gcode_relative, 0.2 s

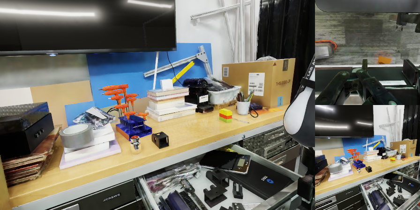R 286 -149 251, -1 1 -100, -5 100 1, 56. Camera 98 374 652, 91 -34 -23, -36 -93 -7

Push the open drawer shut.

G91 G1 X0.2 Y0.0 Z0.4 A0.0 B0.0 C0.0 S55.3
